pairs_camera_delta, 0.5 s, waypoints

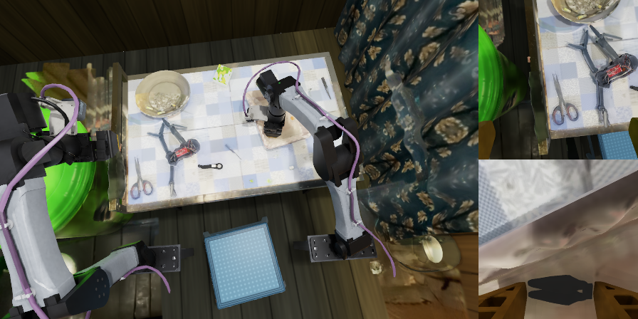R 121 -121 943, 0 30 95, 15 -94 30, 44. L -355 -41 609, -2 -19 98, 100 -4 2, 93. Camera 876, -1 -31 -95

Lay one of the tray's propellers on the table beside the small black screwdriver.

R: position x=-56 y=-34 z=-88 rotation rx=+11.1 ry=-7.9 rz=-5.6 grip=-3 | L: position x=+0 y=+0 z=+0
